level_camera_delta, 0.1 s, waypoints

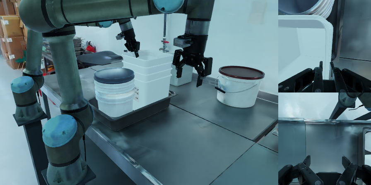R 181 242 693, -5 100 5, -64 -7 77, 87. L -22 275 1308, 30 95 7, -65 15 75, 22. Camera 611, 0 38 92, 100 0 0

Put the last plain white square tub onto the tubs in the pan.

R500499500500500500501 L500498500500500500526
